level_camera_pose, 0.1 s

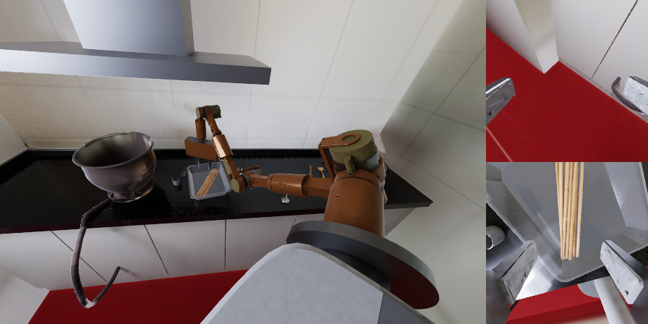R -163 537 674, 0 100 -1, 97 0 -23, 51. L -747 770 35, -54 65 53, 68 -3 73, 84. Base. Head -47 38. Camera 681, 4 59 81, 100 -7 0
R459634419500600499597500477051 L313692259446565553568497573084 B500500500 E500500

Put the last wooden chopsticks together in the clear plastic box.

done
